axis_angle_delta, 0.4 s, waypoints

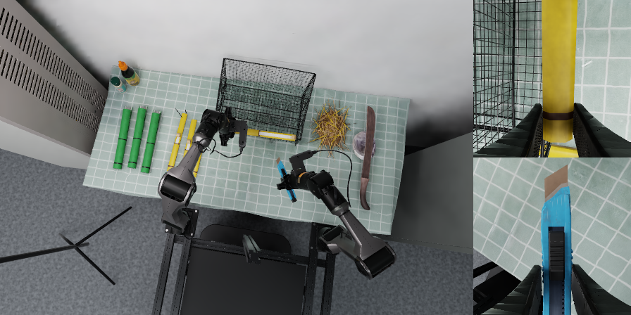R 194 -95 181, 12 31 -94, 45 -86 -23, 24. L 369 130 144, 15 -24 -96, -99 3 -17, 24. Camera 40 73 1308, 19 2 -98, 11 -99 0

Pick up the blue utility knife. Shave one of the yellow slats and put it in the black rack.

right position: 0.0 0.0 0.0; rotation: -0.02 0.47 -0.88 0.1; gripper: 0.0
left position: 3.4 -0.1 0.2; rotation: 0.43 -0.80 -0.41 3.1; gripper: 0.0
